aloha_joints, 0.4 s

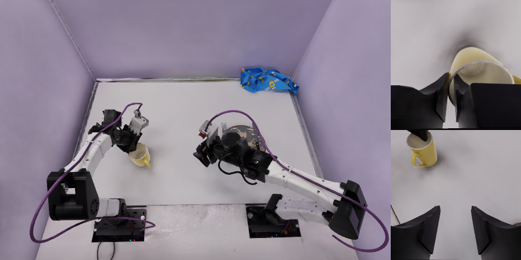R joints 53 63 45 -6 -2 -1, 212 -13 200, 53 75 -41, 82 -58 0, 50. L joints -1 79 52 -40 18 35, 284 272 83, 37 -32 -87, -64 -77 1, 6. Camera -152 15 936, 52 -2 -85, -2 -100 1
[-0.021, 1.375, 0.910, -0.705, 0.316, 0.618, 0.07, 0.919, 1.104, 0.788, -0.107, -0.032, -0.009, 0.54]

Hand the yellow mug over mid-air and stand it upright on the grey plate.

[-0.099, 1.356, 1.177, -0.964, 0.272, 0.530, 0.00, 0.919, 1.104, 0.788, -0.107, -0.032, -0.009, 0.55]
